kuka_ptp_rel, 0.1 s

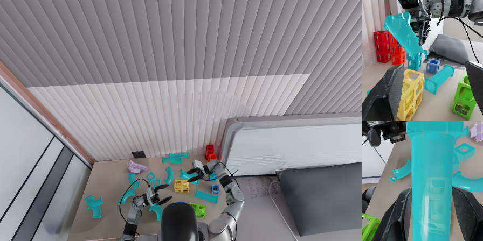R joints -56 -49 42 25 50 15 78, 298 -57 161, -13 92 -37, 97 4 -25, 39. L joints -3 42 -5 -16 -45 4 -61, 231 55 170, 24 -97 10, -97 -23 7, 59. Camera -47 -11 1051, 66 -4 -75, -10 -99 -3

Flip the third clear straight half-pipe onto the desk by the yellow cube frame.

R: PTP_REL {A1 0.73, A2 -0.08, A3 -0.52, A4 -1.03, A5 0.89, A6 -0.15, A7 -0.32}
R: GRIP(0.0)
L: PTP_REL {A1 0.28, A2 -0.20, A3 0.16, A4 -0.23, A5 -0.15, A6 -0.14, A7 0.28}
L: GRIP(60.4)
